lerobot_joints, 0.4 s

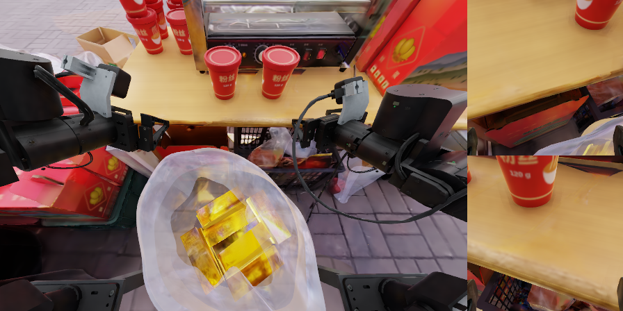R joints 22 77 38 13 4 2, 380 -209 51, 85 27 -44, 31 -95 0, 98. L joints -26 72 49 -12 -4 -5, 351 191 83, 76 -30 -57, -34 -94 4, 98. Camera 109 -1 344, 49 -1 -87, -2 -100 1
{"right_j1.pos": 22.1, "right_j2.pos": 77.2, "right_j3.pos": 37.7, "right_j4.pos": 13.1, "right_j5.pos": 3.6, "right_j6.pos": 1.9, "right_grip.pos": 100, "left_j1.pos": -26.4, "left_j2.pos": 71.7, "left_j3.pos": 49.2, "left_j4.pos": -12.4, "left_j5.pos": -4.1, "left_j6.pos": -5.2, "left_grip.pos": 100}

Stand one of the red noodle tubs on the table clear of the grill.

{"right_j1.pos": 24.4, "right_j2.pos": 97.8, "right_j3.pos": 41.8, "right_j4.pos": 47.2, "right_j5.pos": 6.0, "right_j6.pos": 0.7, "right_grip.pos": 100, "left_j1.pos": -34.5, "left_j2.pos": 97.8, "left_j3.pos": 46.9, "left_j4.pos": 40.6, "left_j5.pos": -8.7, "left_j6.pos": -2.3, "left_grip.pos": 100}
